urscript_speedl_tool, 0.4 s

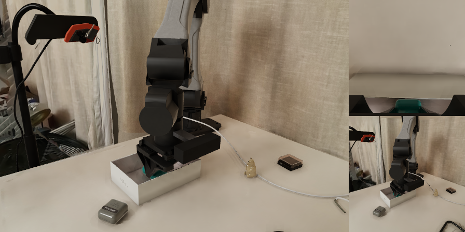R -36 339 562, 1 100 2, -78 2 -63, 39. Camera 363, 0 35 94, 100 -1 0

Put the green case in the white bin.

speedl(in_tool([0.000, 0.000, 0.000, 0.00, 0.00, 0.00]), a=5)
rq_move(255)
